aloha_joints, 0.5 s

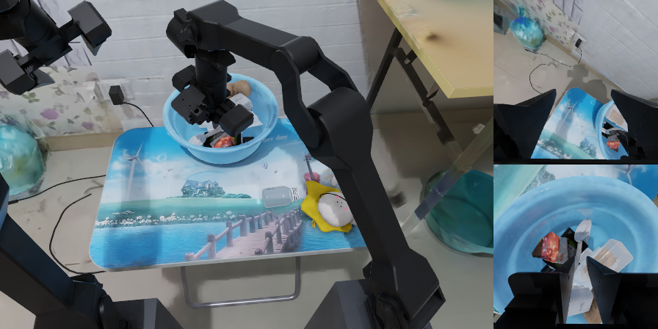R joints 34 135 124 -71 0 -96, 410 47 88, 13 8 -99, 75 64 15, 18. L joints 8 97 95 -54 -1 -27, 430 294 236, 55 9 -83, 51 -82 25, 86. Camera -97 9 578, 61 -4 -79, -8 -100 -1
[0.145, 1.696, 1.659, -0.941, -0.010, -0.476, 1.00, 0.597, 2.350, 2.172, -1.234, 0.001, -1.682, 0.21]

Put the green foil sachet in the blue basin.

[0.145, 1.696, 1.659, -0.941, -0.010, -0.476, 1.00, 0.518, 2.180, 2.193, -1.400, -0.001, -1.594, 0.69]
